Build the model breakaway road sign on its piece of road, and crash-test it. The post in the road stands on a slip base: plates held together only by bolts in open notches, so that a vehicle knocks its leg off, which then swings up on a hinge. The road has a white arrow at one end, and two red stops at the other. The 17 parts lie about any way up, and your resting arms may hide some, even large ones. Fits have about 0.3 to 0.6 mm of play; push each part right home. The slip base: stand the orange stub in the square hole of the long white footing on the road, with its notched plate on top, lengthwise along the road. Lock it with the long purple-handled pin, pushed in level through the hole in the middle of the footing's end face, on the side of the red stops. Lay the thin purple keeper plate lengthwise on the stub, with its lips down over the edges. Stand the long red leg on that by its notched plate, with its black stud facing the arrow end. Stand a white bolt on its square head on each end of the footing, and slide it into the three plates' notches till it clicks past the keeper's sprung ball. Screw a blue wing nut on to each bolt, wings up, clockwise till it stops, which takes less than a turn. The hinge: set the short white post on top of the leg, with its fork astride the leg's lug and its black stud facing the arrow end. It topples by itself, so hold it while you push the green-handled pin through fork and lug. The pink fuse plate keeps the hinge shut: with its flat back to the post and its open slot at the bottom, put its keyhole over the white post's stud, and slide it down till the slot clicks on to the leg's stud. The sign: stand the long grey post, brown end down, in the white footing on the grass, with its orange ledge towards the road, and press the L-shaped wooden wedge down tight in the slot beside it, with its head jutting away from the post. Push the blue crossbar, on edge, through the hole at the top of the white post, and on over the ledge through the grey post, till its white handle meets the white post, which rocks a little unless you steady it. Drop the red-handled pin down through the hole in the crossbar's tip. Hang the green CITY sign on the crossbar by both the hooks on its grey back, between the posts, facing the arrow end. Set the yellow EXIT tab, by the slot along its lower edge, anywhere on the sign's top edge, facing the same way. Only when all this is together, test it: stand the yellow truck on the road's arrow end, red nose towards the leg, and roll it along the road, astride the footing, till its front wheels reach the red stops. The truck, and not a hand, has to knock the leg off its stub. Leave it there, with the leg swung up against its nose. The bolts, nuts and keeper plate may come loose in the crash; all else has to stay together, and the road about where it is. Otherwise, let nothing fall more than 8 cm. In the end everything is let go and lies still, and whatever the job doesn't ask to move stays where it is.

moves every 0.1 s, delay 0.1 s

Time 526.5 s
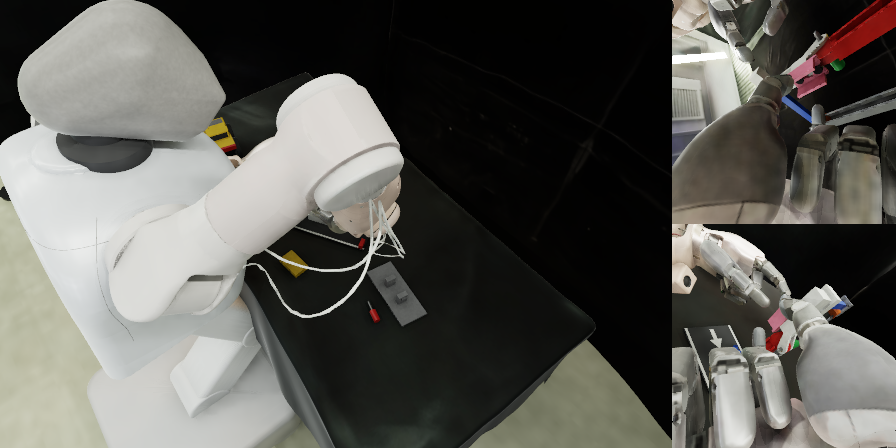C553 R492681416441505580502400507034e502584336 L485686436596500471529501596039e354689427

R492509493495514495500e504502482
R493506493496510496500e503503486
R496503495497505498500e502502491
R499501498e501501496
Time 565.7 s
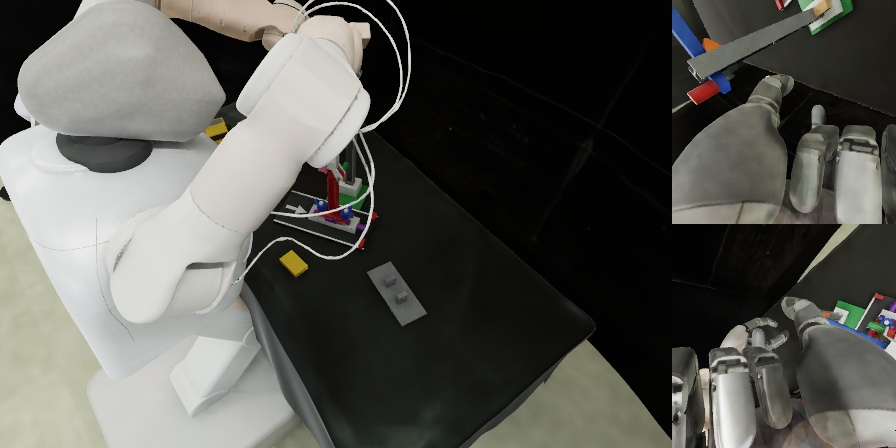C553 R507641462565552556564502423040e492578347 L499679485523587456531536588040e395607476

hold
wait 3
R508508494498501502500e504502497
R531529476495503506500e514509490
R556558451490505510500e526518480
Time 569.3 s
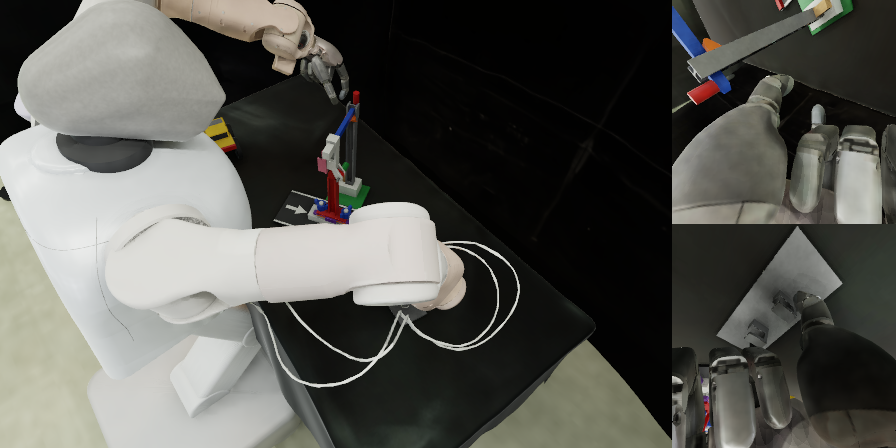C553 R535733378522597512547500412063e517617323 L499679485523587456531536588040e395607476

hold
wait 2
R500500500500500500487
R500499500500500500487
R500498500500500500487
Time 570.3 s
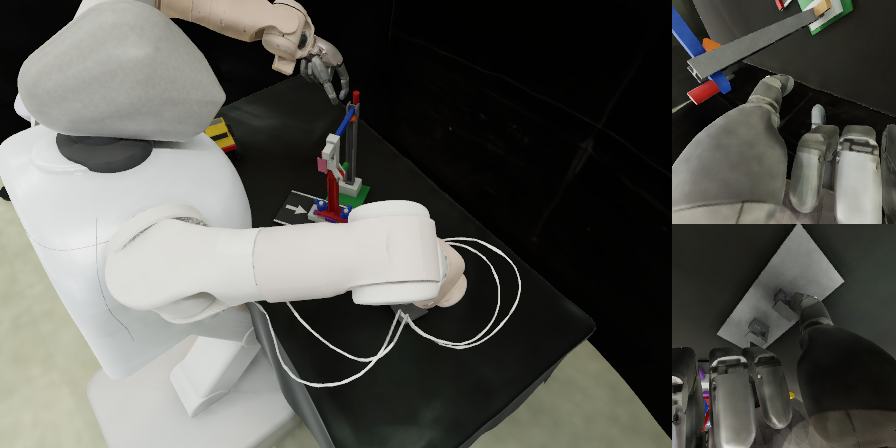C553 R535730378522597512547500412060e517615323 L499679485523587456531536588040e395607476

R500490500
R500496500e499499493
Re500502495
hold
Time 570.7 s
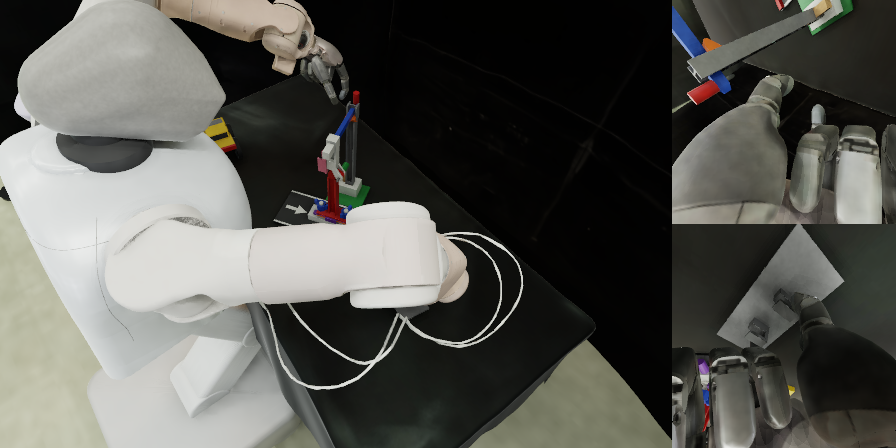C553 R535727378522597512547500412060e516613321 L499679485523587456531536588040e395607476

hold
hold
L502495497501502499500e499498500
L507481488505510496500e497493498
L511463476510520492500e493486497
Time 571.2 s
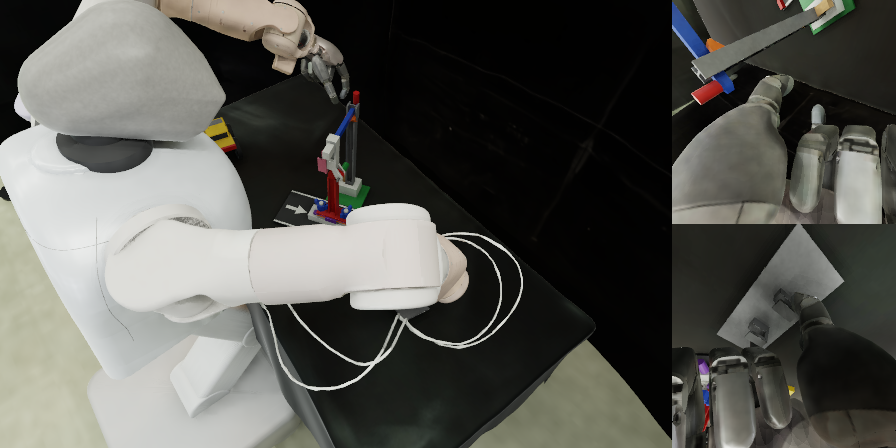C553 R535727378522597512547500412060e516613320 L500677483523587457535534587040e395606476

L510448464513528489500e489481496
L506440454517534488500e485478494
L498439446521538488500e483477492
L487442442523539490500e480477491
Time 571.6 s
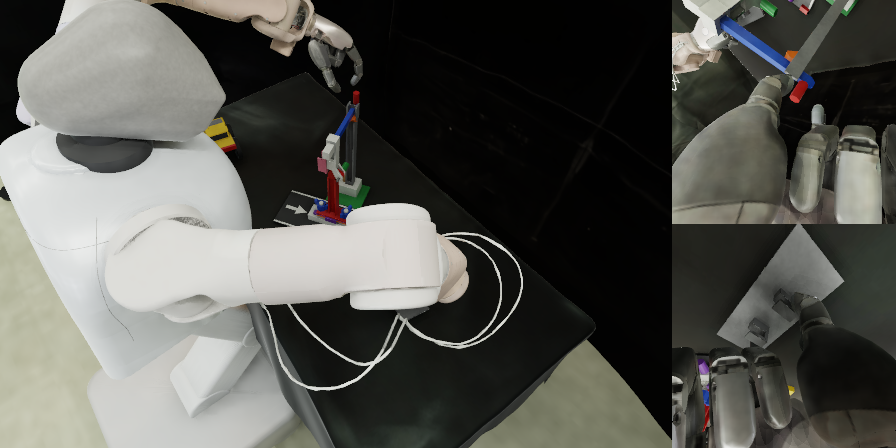C553 R535727378522597512547500412060e516613320 L503655466520592468575507566040e390598474

L477450445525537493500e479478490
L472460452525534496500e480480490
L470471460524530498500e481484490
L471480470522524499500e483487492
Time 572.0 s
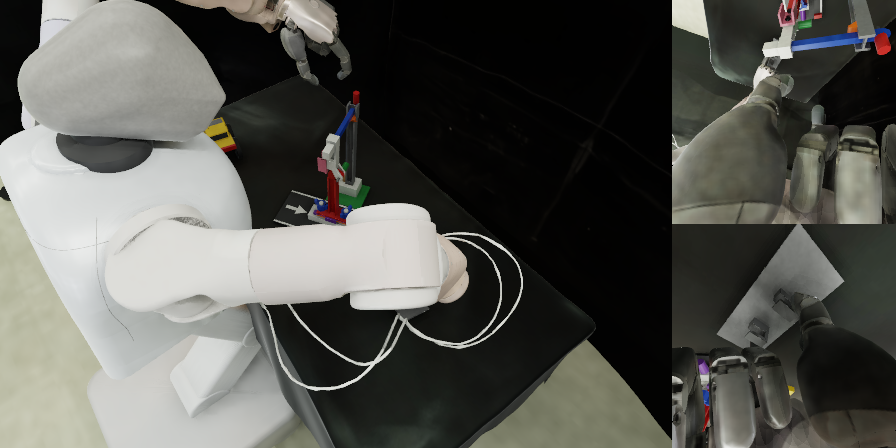C553 R535727378522597512547500412060e516613320 L493635443517598493598484515040e382590470

L477487481517516500500e487491494
L486492490510509500500e492495496
L495497497504503500500e496498499
hold
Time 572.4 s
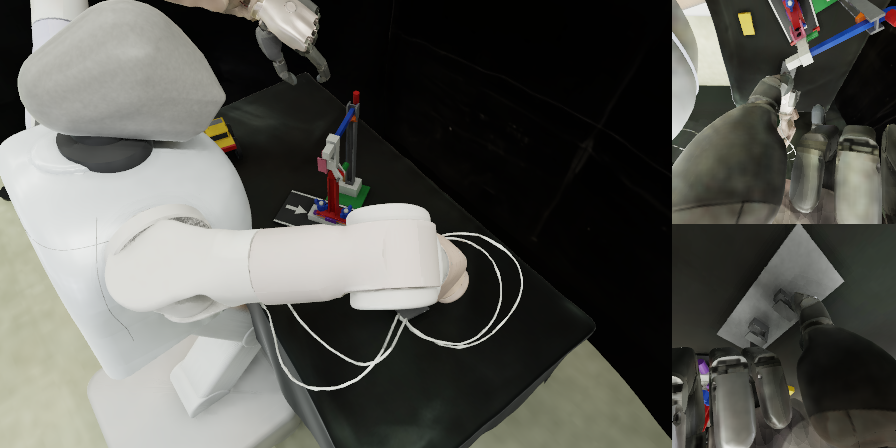C553 R535727378522597512547500412060e516613320 L485630436518598510598483491040e377586467

hold
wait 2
R501499503e500500500
R504495512502504499490e500500501
R509490524503509498490e500500502
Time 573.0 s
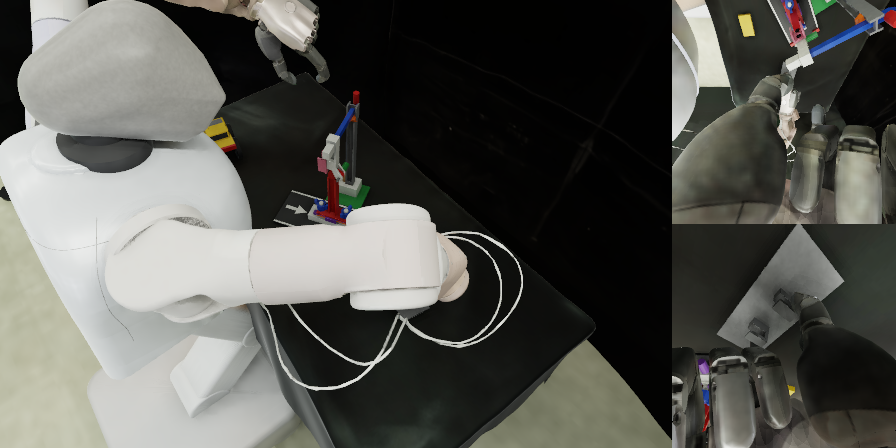C553 R535726379522597512546500411060e516613320 L485630436518598511598483491040e377586467

R512484535504512499490e500501503
R512479543506515500490e501502503
R512474548506518501490e501502503
R511468550506520503490e501502504
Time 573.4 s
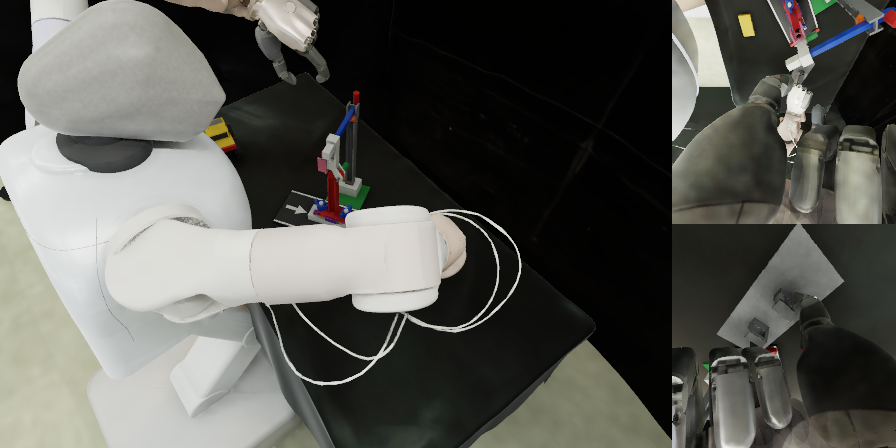C553 R540718395526596514526507404060e517613321 L485630436518598511598483491040e377586467

R507462551506521507490e501502505
R502459549506521510490e501502505
R495456545505520513490e501502504
R489452542504519516490e501502504
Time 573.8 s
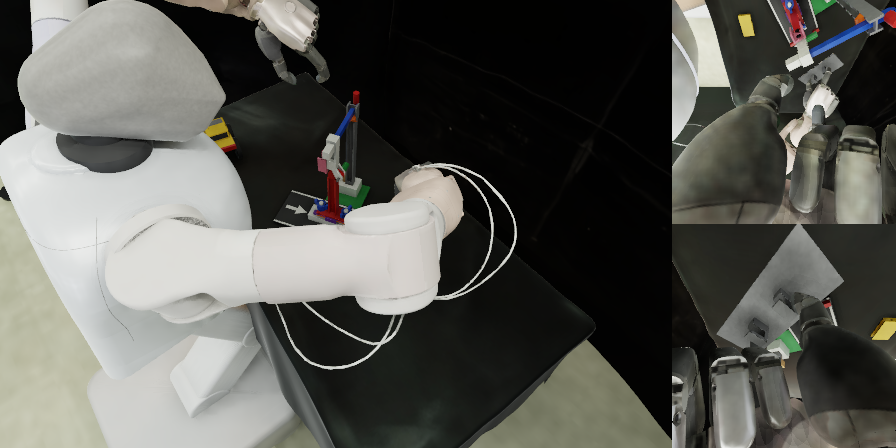C553 R542701417518597514493516401060e517614323 L485630436518598511598483491040e377586467

R482450537503516519490e500502504
R475449532502513522490e500502504
R470447526501510523490e500502504
R466446520501506523490e500501503
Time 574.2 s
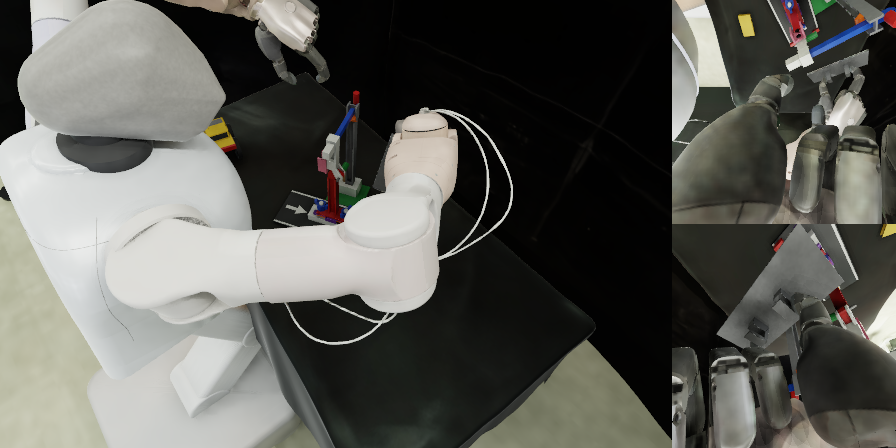C553 R533679432491598516466513407060e517615325 L485630436518598511598483491040e377586467

R463446515501502523490e500501503
R464448509500499522490e500502503
R466450504500498520490e500502502
R470457500500496516490e500501501
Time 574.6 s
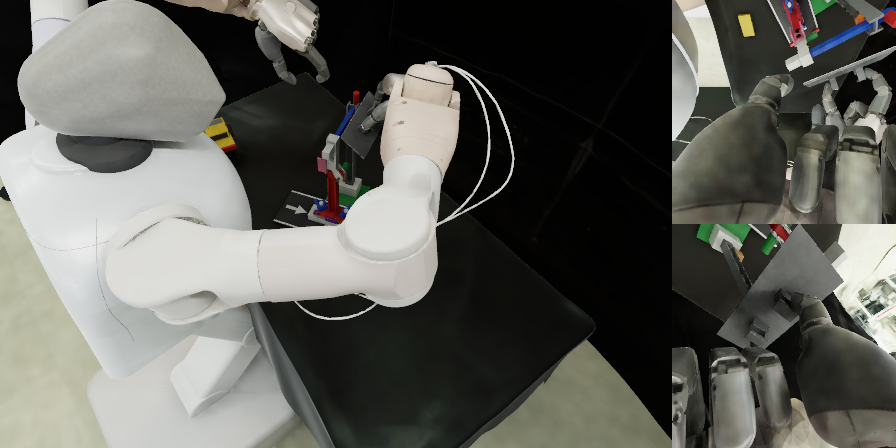C553 R517655438459589517462500408060e517616326 L485630436518598511598483491040e377586467

R477465498500496513490e500501501
R482473498501497510490e500501501
R490485498501498505490e500501500
R497495499e500500500
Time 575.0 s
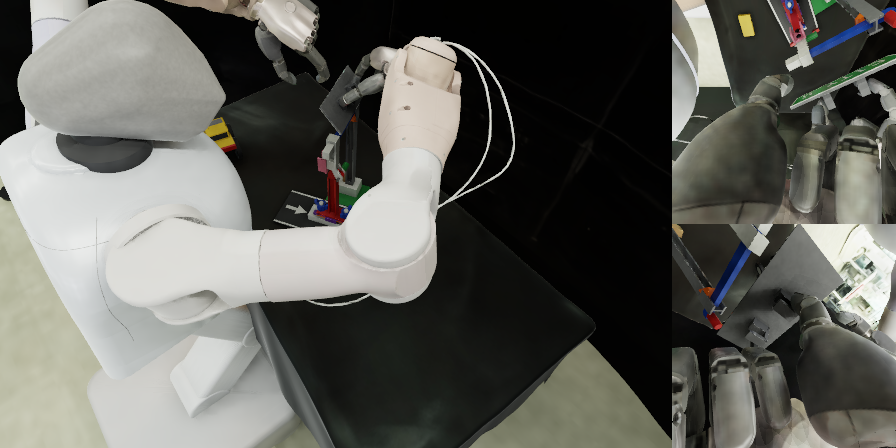C553 R507641437443581515467495406060e517616327 L485630436518598511598483491040e377586467

hold
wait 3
R494502500500499504490e501505502
R481508500500495515490e503520504
R470513499501492527490e504536507
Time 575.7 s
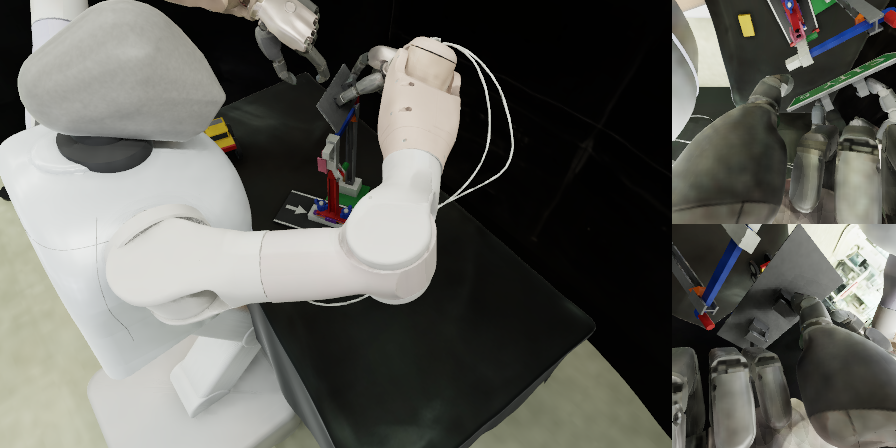C553 R505641437437576514470493405060e517619327 L485630436518598511598483491040e377586467

R469513497502492532490e502543505
R476508495503493529490e500540502
R486505496502496520490e498528501
R495502498501499508490e499511500
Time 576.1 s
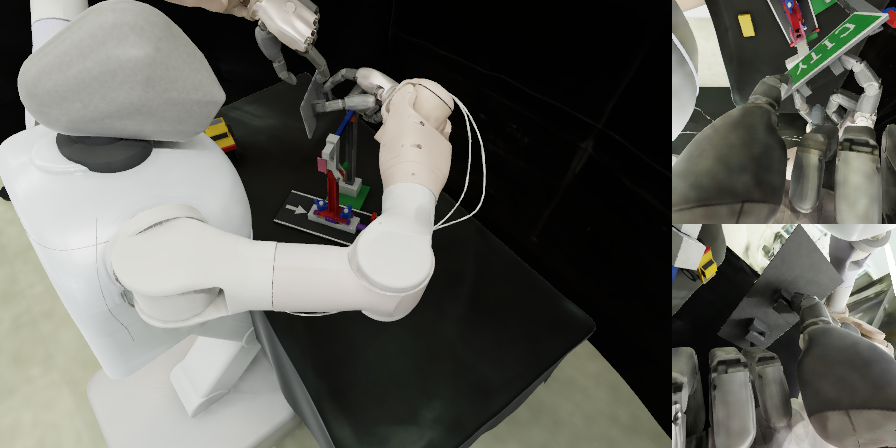C553 R494645436410544508485487402060e518634329 L485630436518598511598483491040e377586467

hold
hold
hold
hold
L500500500500500500478
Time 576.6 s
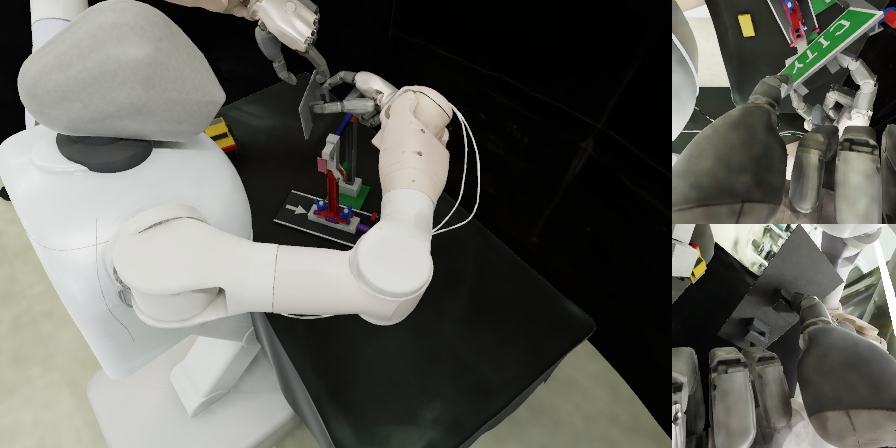C553 R493645435409540508486487402060e518636329 L485630436518598511598483491040e377586467

L500500500500500500478
L500500500500500500495
hold
hold
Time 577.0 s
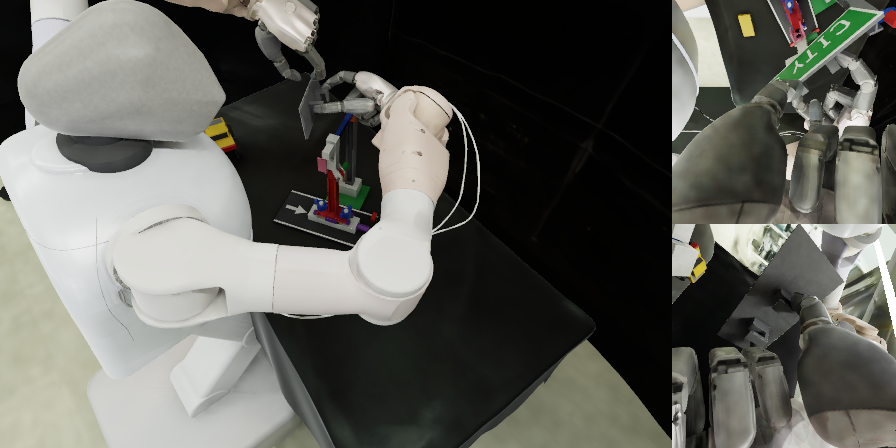C553 R493645435409540508486487402060e518636329 L485630436518598511598483491017e377586467

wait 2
L500505500
L500509501
L501509502
L501507501e502513508
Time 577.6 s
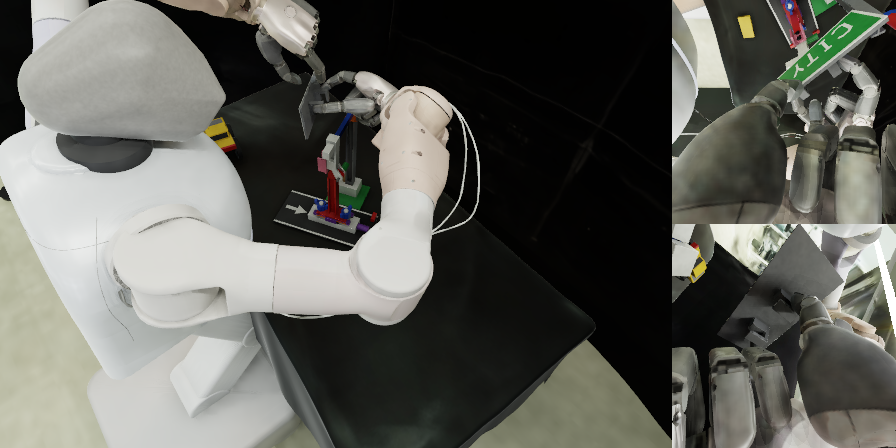C553 R493645435409540508486487402060e518636329 L485633436518598511598483491018e377587468

L501507501e502514509
L501507501
L500505501500501499500
L501505501
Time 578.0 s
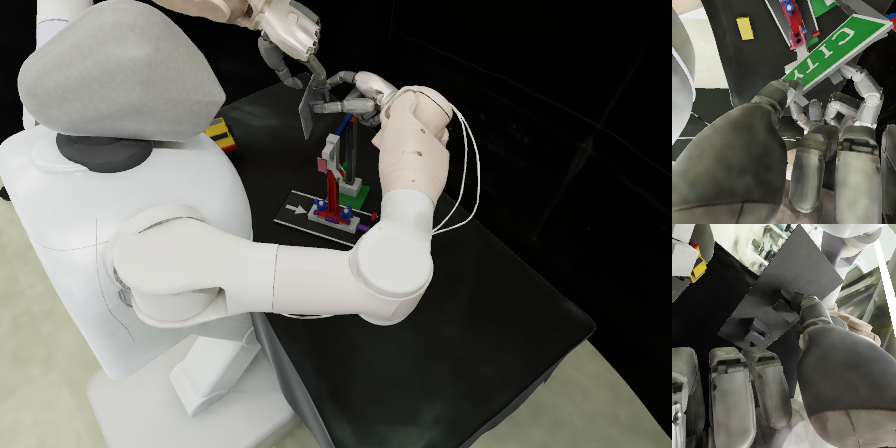C553 R493645435409540508486487402060e518636329 L485636436518598511598483490018e378590470

L501505500
L501504500
L501504501
L501504500
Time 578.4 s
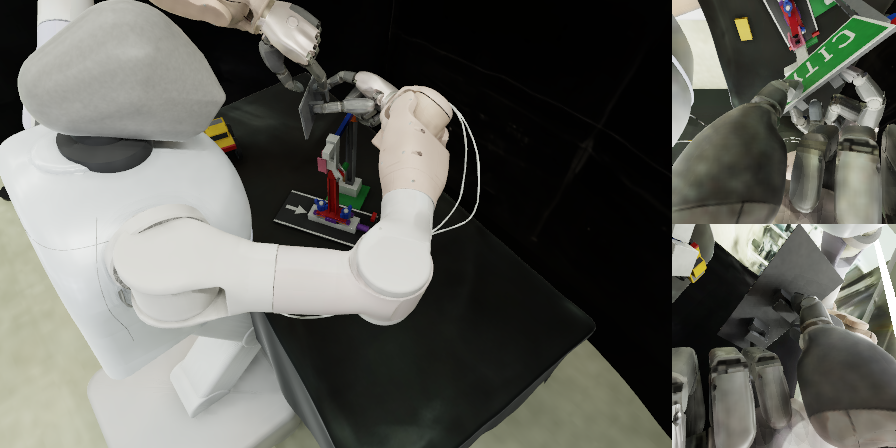C553 R493645435409540508486487402060e518636329 L486638437519598511598482490018e378591471

L500503500
L500503501
L501503501
L501502500
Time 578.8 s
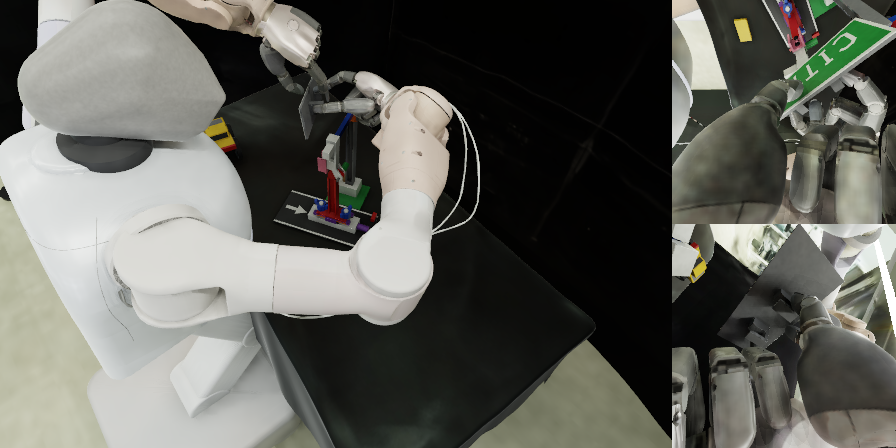C553 R493645435409540508486487402060e518636329 L486639437519598511598483490018e379591471

L501502500
L501503500
L501504500
L501504500
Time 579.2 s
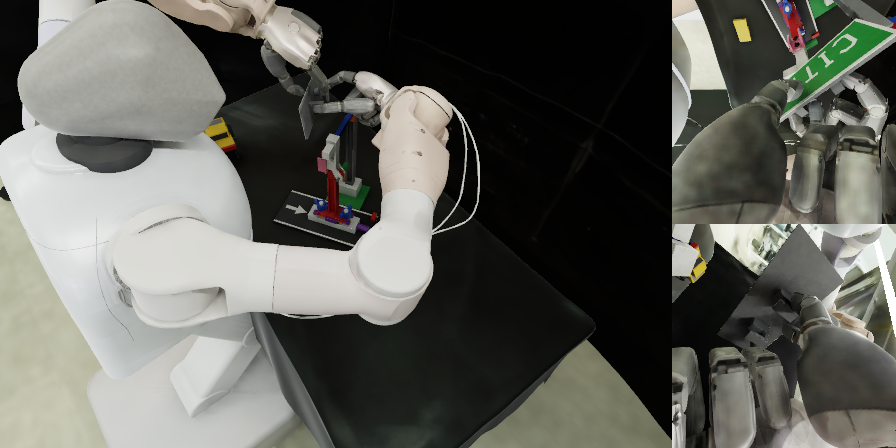C553 R493645435409540508486487402060e518636329 L486640437519598511598482490018e379592471

L500504501
L500502501
hold
hold
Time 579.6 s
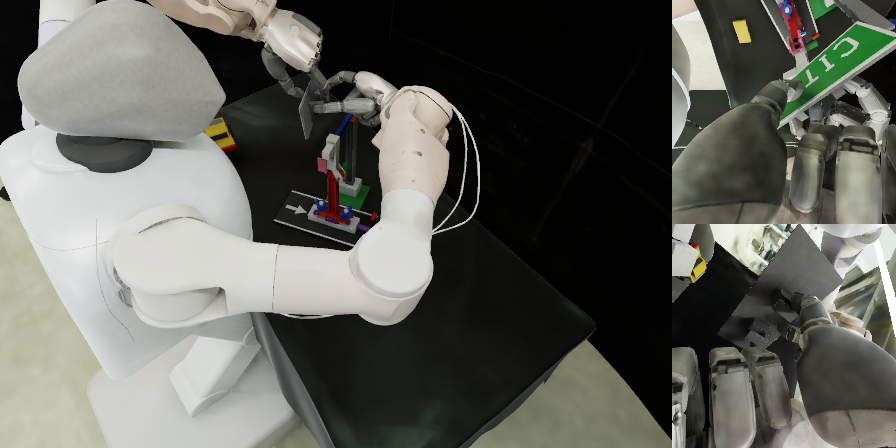C553 R493645435409540508486487402060e518636329 L486641437519598511598483490018e379592471

L501500500500500500487
L501500500500500500487
hold
L500500500500500500505
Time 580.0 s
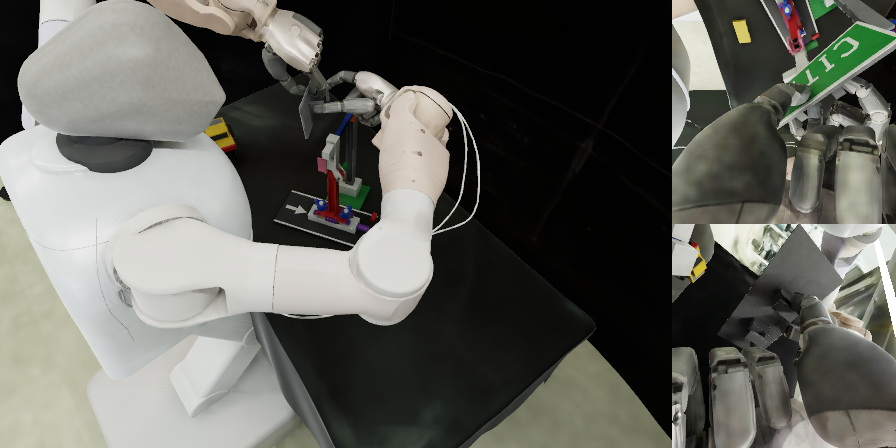C553 R493645435409540508486487402060e518636329 L486642437518598511598483490004e379592471

L500500500500500500505
hold
L500500500500500500496
hold
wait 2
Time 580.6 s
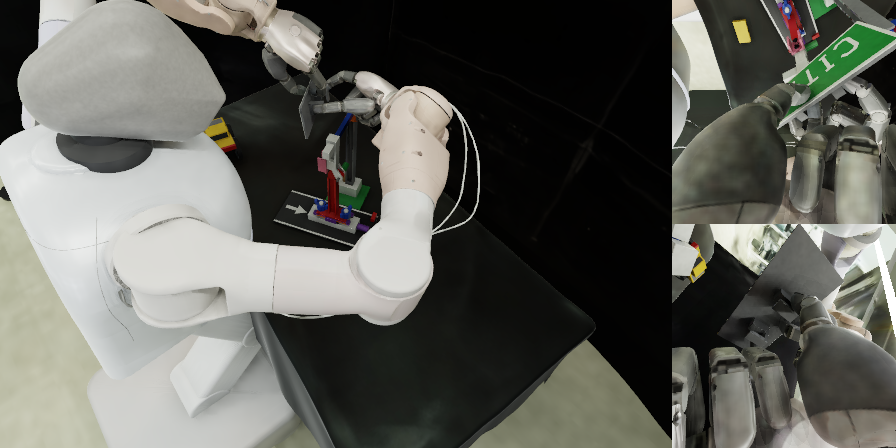C553 R493645435409540508486487402060e518636329 L486642437518598511598483490004e379592471

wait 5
R500500500500500500518
R500500500500500500518
R500500500500500500512
hold
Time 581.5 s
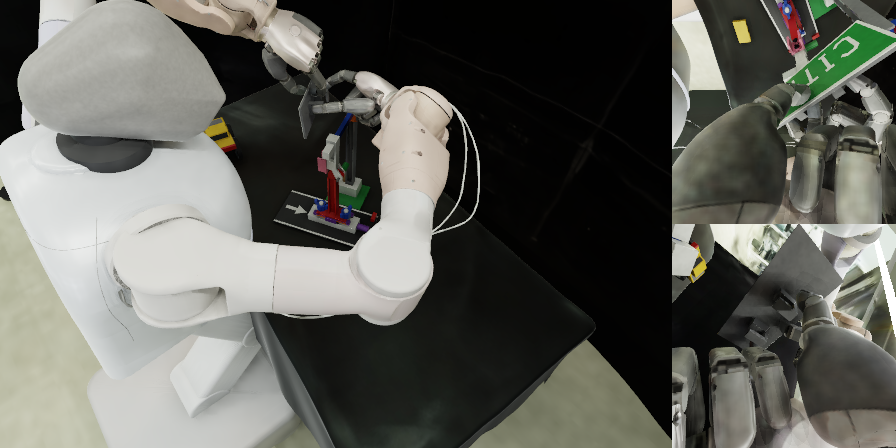C553 R493645435409540508486487402072e518636329 L486642437518598511598483490003e379592471

hold
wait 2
R502499500
R504498500
R506498500
